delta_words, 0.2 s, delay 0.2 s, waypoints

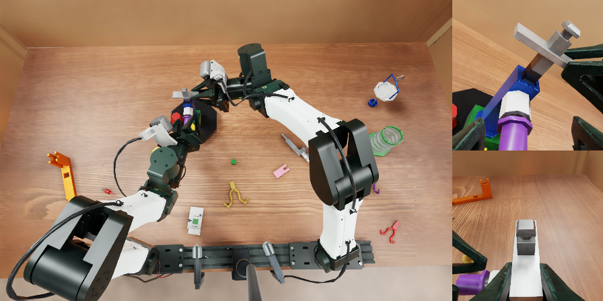R -88 600 367, -96 28 1, 2 0 100, 20. L -117 637 305, 16 16 97, 81 -59 -3, 64. Camera 785, -1 95 32, 100 1 0

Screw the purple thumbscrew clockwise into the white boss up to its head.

R tipaway 0 close 13 L right 2 down 19 near 7 tipnear 4 cw 2 tipright 32 open 1
